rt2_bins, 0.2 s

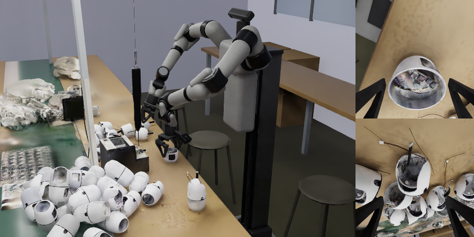R 376 -274 107, 41 3 -91, 36 91 19, 89. L 338 17 45, 1 0 -100, 88 48 1, 89. Camera 930 1692 857, -33 -88 -34, -94 35 0

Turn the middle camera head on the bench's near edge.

0 130 130 119 130 127 128 0 127 128 128 128 128 126 27
